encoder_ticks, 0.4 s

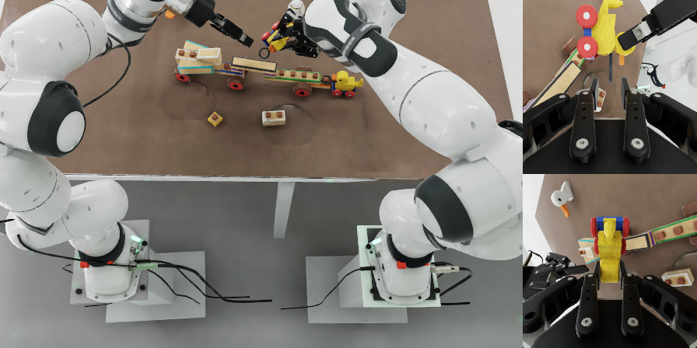R joints -5 -21 33 -138 64 139 16, 451 -62 215, 27 63 -73, -40 -61 -68, 27. L joints 16 0 -41 -119 -61 111 56, 452 25 217, -23 -79 -57, -67 -29 68, 30. Camera -275 -21 1153, 36 0 -93, 1 -100 0
1989,1806,2422,475,2781,3634,2227,27,2232,2048,1581,696,1358,3306,2689,30

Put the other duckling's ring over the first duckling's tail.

1989,1806,2422,475,2781,3634,2226,0,2232,2048,1581,696,1365,3305,2686,30
